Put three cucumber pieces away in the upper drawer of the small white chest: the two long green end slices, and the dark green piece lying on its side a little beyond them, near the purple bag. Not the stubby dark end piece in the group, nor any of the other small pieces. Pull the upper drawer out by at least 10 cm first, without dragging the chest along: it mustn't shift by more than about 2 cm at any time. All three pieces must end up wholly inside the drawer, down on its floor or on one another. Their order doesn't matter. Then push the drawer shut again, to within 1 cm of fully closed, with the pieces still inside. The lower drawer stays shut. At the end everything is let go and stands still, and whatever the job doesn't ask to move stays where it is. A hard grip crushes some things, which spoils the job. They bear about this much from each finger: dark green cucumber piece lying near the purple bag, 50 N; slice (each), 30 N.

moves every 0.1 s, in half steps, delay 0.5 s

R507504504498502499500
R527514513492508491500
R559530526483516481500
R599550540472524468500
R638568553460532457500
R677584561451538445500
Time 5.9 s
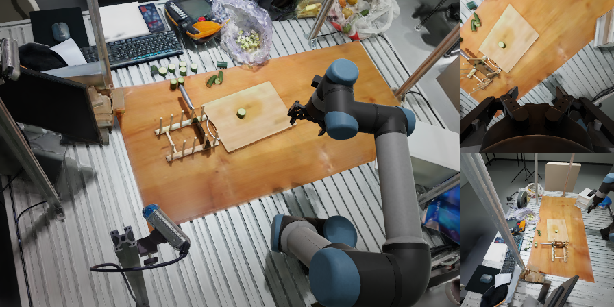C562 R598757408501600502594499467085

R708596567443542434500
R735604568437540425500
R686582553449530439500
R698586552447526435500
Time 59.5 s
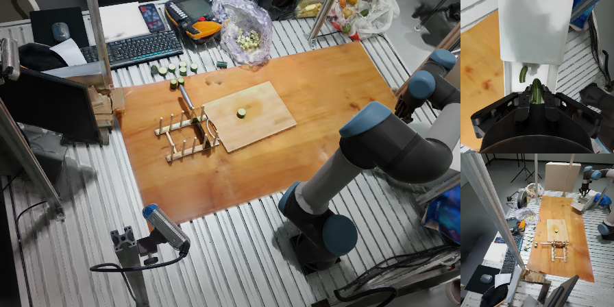C562 R696782434494597477478476405021

R498506496
R498504499
hold
hold
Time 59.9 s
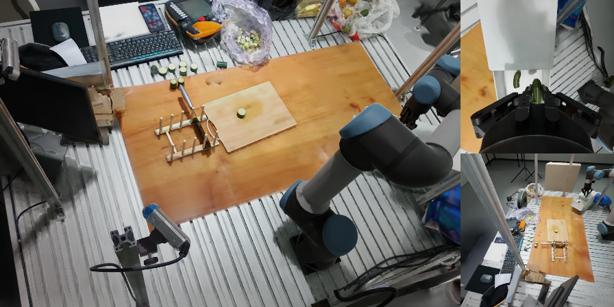C562 R697782430494597477474476406021

hold
R500514500
R500524500
R500536500
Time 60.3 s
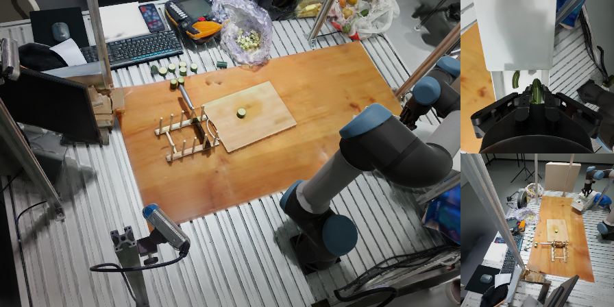C562 R697783429493597476474475407021

R502544501
R502548501
R502548501
R502548501
R502548501
R501548503
R501550503
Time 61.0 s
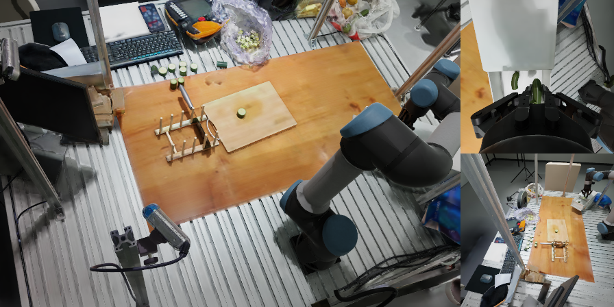C562 R697788429493597476474475407021

R502550501
R502552501
R502552501
R502552501
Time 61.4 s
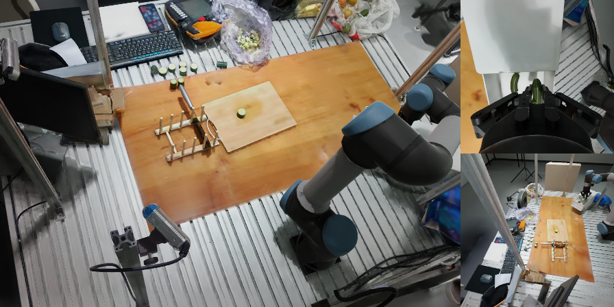C562 R697793429493597476474475407021

R502550501
R502550501
R502550501
R502550501
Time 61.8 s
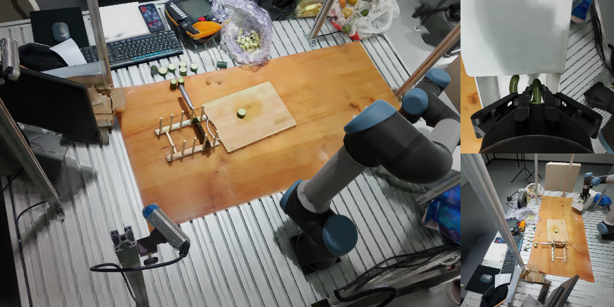C562 R697799429493597476474475407021

R502544501
R502532501
R502522501
R502514501500500500513
